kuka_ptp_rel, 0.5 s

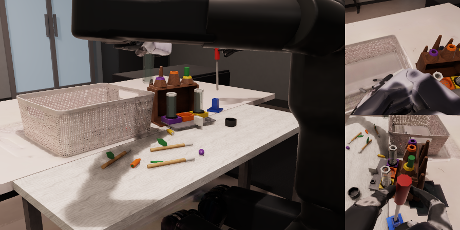R joints -70 -66 79 33 63 -11 18, 561 -275 240, 8 90 -44, 100 -5 8, 17, tips 7 97 169, 8 139 178, -12 101 122, -23 102 122, -37 101 124. L joints -83 59 -84 -5 86 -4 30, 508 110 253, 81 -21 -55, -29 -96 -5, 28, tips 29 108 163, 31 161 168, 30 111 106, 50 114 101, 65 118 97. Camera -250 746 357, 69 -67 -28, -70 -72 0

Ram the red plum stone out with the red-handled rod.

R: PTP_REL {A1 3.57, A2 1.47, A3 -5.06, A4 1.34, A5 -3.31, A6 -0.04, A7 0.62}
R: GRIP(0.0)
L: PTP_REL {A1 -0.07, A2 0.00, A3 -0.05, A4 0.00, A5 -0.04, A6 0.00, A7 -0.02}
L: GRIP(0.0)
